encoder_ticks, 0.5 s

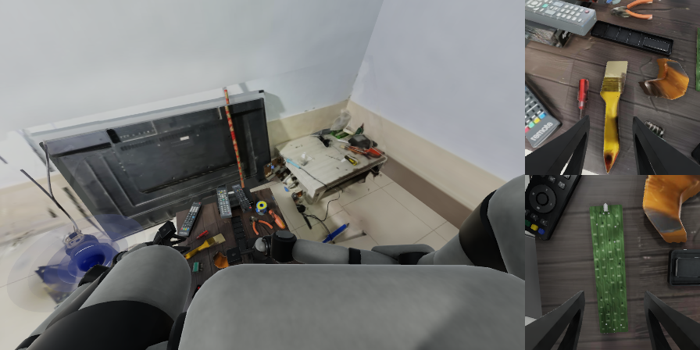R joints -11 21 -72 -100 -39 44 -53, 298 89 64, -9 29 -95, 96 28 0, 53. L joints 39 60 19 -100 21 -13 -54, 352 338 97, 46 -64 -61, -81 -58 0, 40. Torso joints 360. Base. Camera 63 59 755, 70 0 -71, 0 -100 1
1921,2291,1234,914,1606,2553,1446,53,2495,2731,2262,911,2289,1897,1435,40,360,0,0,2048

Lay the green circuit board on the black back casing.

1919,2261,1221,960,1589,2533,1441,53,2495,2731,2262,911,2289,1897,1435,41,360,0,0,2048
